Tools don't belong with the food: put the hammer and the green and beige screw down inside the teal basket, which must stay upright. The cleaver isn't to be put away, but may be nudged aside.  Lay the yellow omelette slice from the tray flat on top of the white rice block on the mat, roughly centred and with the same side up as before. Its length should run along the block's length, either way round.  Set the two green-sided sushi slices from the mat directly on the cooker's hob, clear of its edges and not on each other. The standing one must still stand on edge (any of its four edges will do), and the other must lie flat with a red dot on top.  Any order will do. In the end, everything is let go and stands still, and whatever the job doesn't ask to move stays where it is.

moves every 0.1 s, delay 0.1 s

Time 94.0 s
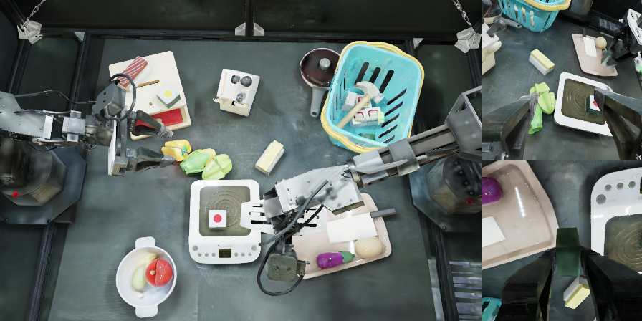C568 R515704301505600501400505505021 L468682331593537504517470406060

R448496541499496501490
R457500533499497502490
R466504527499497502490
R479509515
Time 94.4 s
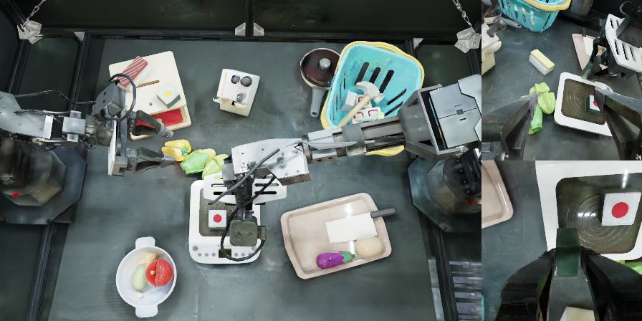C568 R500707313506600500400506499021 L468682331593537504517470406060

R489512506
R494511502
R497510501
R499511502
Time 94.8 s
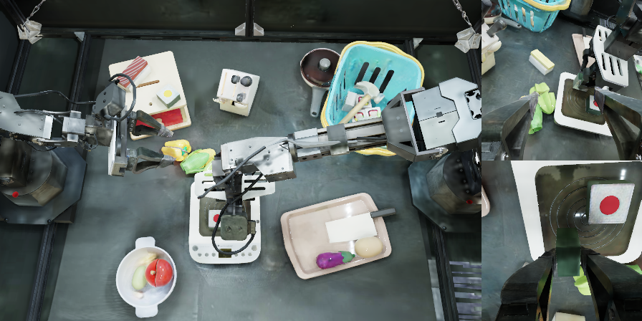C568 R497712315505600500400505498021 L468682331593537504517470406060

R500511501
R500507502
R500501501
R500501502
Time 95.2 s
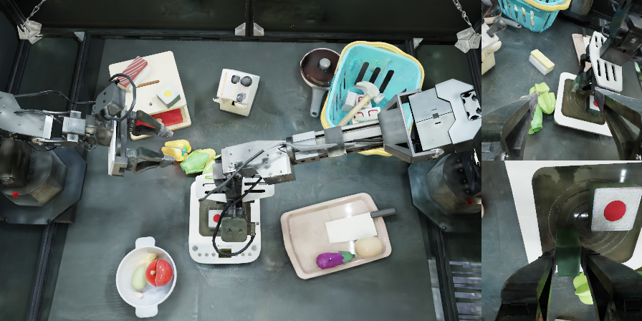C568 R497715315504600500400504498021 L468682331593537504517470406060

R500501502
R500501502
R500501502
R500501502
R500501502
R500501503
R500501502
R500501502499500500516
R500501502499500500516
R500500502499500500513
R500497502
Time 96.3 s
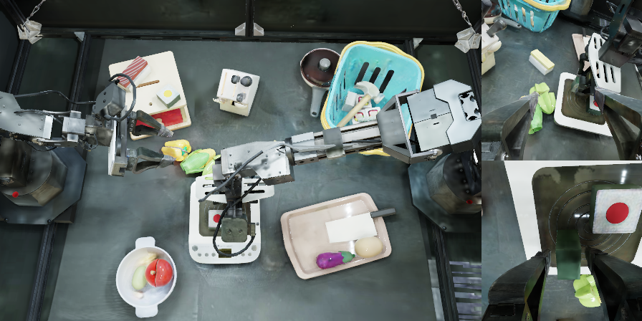C568 R497716315505600500400505497035 L468682331593537504517470406060

R500497502
R499497502
R500496502
R499487502
R499477501
